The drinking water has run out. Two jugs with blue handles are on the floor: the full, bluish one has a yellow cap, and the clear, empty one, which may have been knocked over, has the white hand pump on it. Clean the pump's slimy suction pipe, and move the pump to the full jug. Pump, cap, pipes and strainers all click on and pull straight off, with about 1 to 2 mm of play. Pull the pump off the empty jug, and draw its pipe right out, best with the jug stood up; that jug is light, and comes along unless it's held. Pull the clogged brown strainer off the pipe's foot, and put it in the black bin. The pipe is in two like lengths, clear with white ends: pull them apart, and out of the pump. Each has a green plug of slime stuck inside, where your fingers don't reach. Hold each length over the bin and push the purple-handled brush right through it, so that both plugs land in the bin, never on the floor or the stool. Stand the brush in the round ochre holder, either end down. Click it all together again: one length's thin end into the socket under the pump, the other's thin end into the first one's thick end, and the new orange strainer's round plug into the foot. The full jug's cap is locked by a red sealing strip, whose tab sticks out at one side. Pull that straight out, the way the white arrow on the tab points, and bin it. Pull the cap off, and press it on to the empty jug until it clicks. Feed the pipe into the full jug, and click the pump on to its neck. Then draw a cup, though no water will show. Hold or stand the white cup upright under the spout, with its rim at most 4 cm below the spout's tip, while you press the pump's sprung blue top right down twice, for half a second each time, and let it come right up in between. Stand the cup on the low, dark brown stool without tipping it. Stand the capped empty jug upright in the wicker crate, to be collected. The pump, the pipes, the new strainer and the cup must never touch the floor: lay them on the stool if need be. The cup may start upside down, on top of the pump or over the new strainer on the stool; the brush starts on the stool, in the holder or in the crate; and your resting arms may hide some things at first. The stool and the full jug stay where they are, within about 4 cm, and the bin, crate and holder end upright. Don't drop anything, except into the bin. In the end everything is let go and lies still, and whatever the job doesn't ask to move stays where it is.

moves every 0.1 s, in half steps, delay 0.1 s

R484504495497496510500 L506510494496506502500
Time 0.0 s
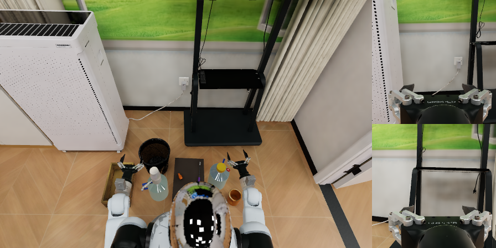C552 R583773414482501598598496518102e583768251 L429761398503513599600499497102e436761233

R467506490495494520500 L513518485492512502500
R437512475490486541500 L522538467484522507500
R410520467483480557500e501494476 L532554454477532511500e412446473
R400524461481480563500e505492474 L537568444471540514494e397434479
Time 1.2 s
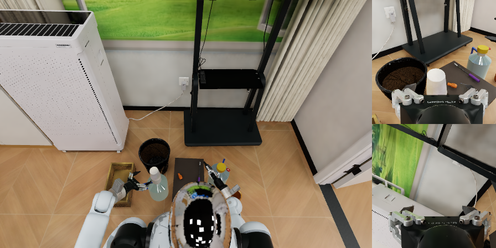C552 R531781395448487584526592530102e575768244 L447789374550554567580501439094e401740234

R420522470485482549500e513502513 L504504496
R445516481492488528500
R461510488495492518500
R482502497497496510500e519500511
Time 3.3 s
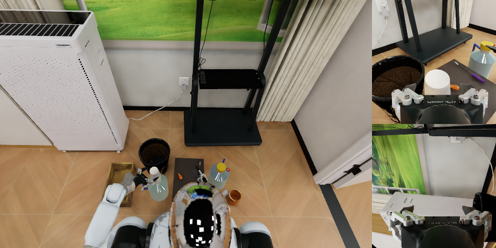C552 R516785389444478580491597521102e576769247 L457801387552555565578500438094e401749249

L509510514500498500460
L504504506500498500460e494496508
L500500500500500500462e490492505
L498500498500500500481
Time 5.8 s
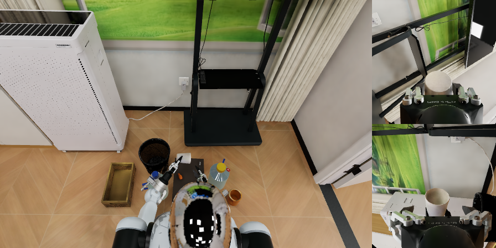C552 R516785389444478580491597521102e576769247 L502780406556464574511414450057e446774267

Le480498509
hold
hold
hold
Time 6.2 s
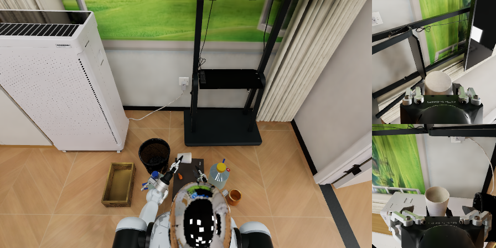C552 R516785389444478580491597521102e576769247 L502780406556463574510414450057e446774268

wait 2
R491496513
R483492527
R470484546e508510546
R463482556e513512559 Le462494510
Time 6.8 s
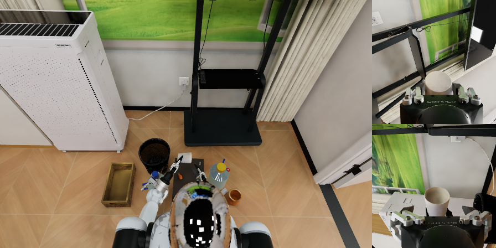C552 R514784393445478580491597521102e575770250 L502780407556463574510414450057e445774269

R457480556 Le457492512
R459480556502500500500 L508504496
R470484544
R478490529e522500541 L496500500
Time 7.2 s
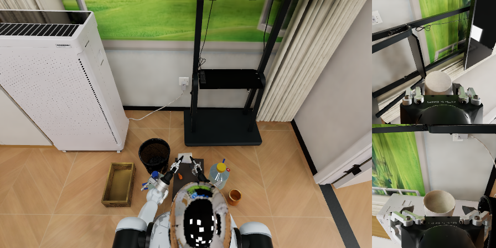C552 R507780404445477580491597521102e575772260 L503779406557463574510414450057e441773270

R489498515500500500460e540496532 L494500502e463492512
R490502501500498498460 Le459492514
R494504496500498498461 L506504498
R498502498500500500480e523496511 L502504498
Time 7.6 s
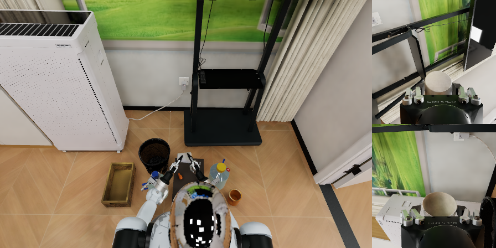C552 R506780407445478581491597521067e579772266 L502779407556463574510414449057e437773271

R498500498500500500486e523496509 L500504500
R494498496502498500486 Le482496507
R496498498500498500486 L500502500500498500534
L500504498500500500534
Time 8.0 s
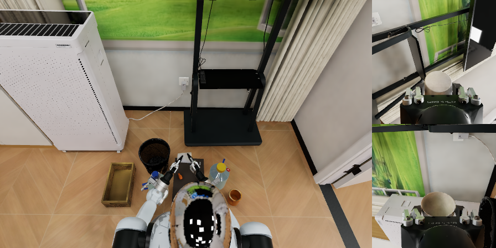C552 R505780407445478580492597521067e581771267 L502779407556463574510414449060e436772271

L487510483500500500526
R504502502e525494513 L472516469500500500508e469490484
R504502500e527494515 L455528450e460486470
L448534435
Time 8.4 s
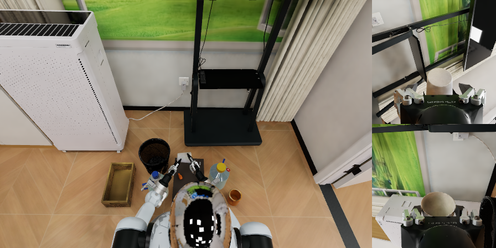C552 R505780407445478580491597521067e582771267 L499782402556463574510414450090e433771269

L459530448
L468518470
R502512506503500490490e527492521 L481504489
R505526514505500480490e536490530 L488500499
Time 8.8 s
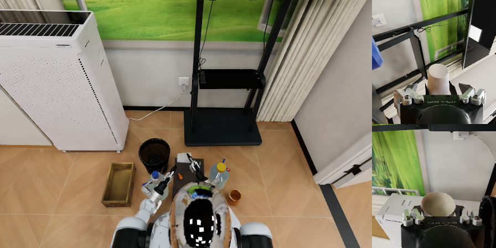C552 R505780407444478580493597522067e585770269 L493787393557463574509414450090e429769263

R509554526508496456490 L492496502
R512574535509494437490 L492496502
R522580545510494431490 L492496502
R520580545512494431490 L492496502
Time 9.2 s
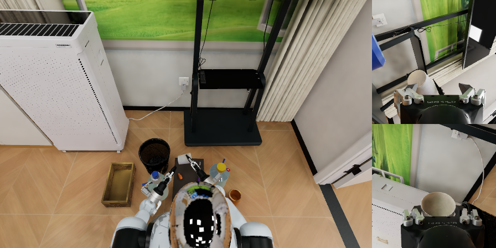C552 R507795413436497577531591529067e593767279 L493787393557463574510414450090e429769263

R518582545512494431490 L494496500
R518582543512494429490 L498498500
R520578545512494429490e507486554
R520578545512494431490e497488554
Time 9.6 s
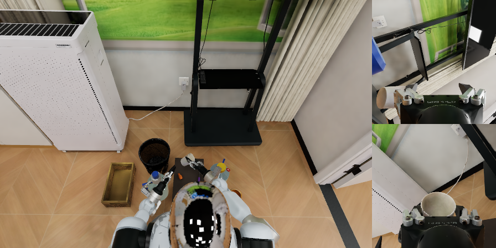C552 R511813421438524575570560539067e597763291 L492787393556463574510414450090e428769263

R516578543510496433490
R512580541510494433490
R510566536509494441490
R512558531507496450490
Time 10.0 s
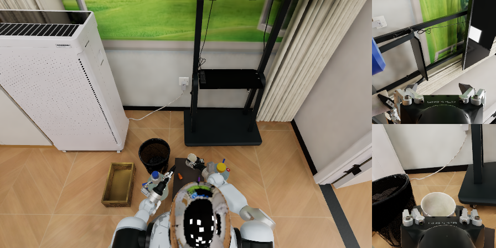C552 R514827429451543575587523544067e595761300 L492787393556463574510414450090e428769263

R507540522506496466490
R503526514503496478490 Le490498505
R506514508501500490490 Le490498505
R502502504
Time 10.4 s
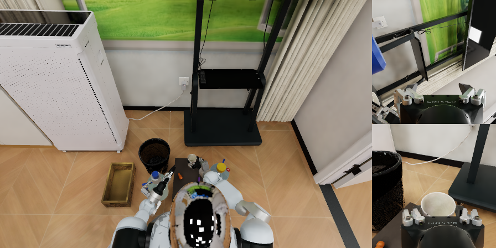C552 R516835433460551576589501546067e592760306 L492787393556463574510414450090e427769263

R502502502
hold
hold
hold
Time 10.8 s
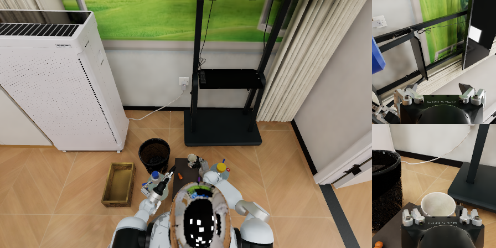C552 R516835433460551576589501546067e591760307 L492787393556463574510414450090e427769263

hold
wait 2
R502508500 L494498498498500506500
R502518502 L488496495497500514500
R498522500 L475490485494500530500
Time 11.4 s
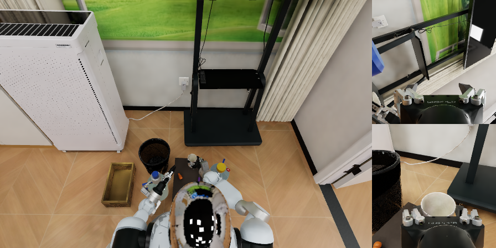C552 R516836433460551577589501546067e591760307 L492787393557466574513414451090e424767262

R494518500498498498490 L463484482490500541500
R496514500 L455470478491502549500
R498512500 L457468474489504553500
R498508498500500500527 L456472472489504553500
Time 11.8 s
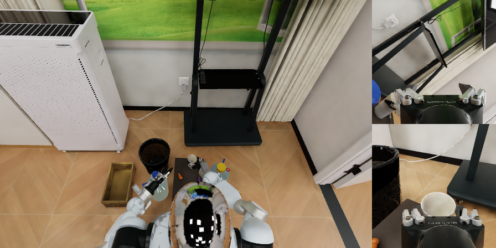C552 R516839433460551576589500546067e589760308 L483787390564493576540418458090e407756255

R498506494500500500527 L460480472489504553500e423412474
R505496480500500500521 L460494472489504553506e433416484
R512486467500500500506 L457502474489504553506
R521470437498496498500 L457520476487504553505
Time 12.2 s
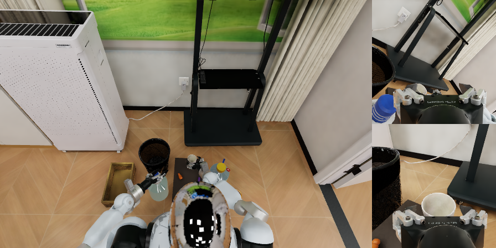C552 R517838431460551577589500546093e593760305 L471788384561530574572440466094e389736251

R522456417498494500500 L459528476487504555500
R477452409500480502500 L457542474487504555500
R433458409500468502500 L459548476487504553500
R405462413500460502500 L459556478487504551500e489490523
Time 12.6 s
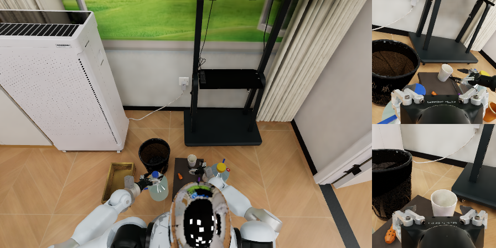C552 R516830417454551573584500554093e603758298 L462796380546557569589466469095e382725254

R401470413500458502500 L465556478486504547500e495502526
R399480417502458502493 L471546484490502539500
R400486419502458502493 L479534487494504530500
R400502419502458502493 L487524491495502520500
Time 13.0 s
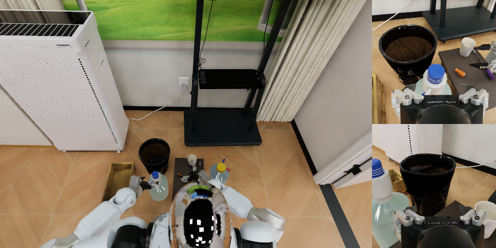C552 R497824400433550556565501576090e606756299 L453807376525574562595494469095e380724259

R398508421502458502500 L494516492497500512500e490488529
R414516430500464500500e467512518 L500506496e484476531
R429516444502472500500e467514514
R452510464500482502500
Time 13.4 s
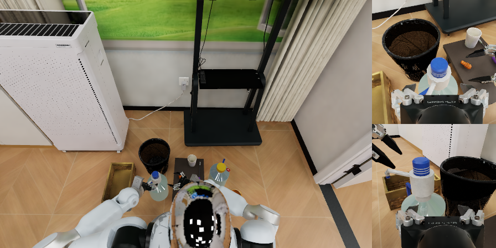C552 R478826385420548536541500591085e602756303 L451810375519577561595501469095e379722264

R469510474500486500500
R488504493 Le493486516
R496502496 Le493486516
R500502496
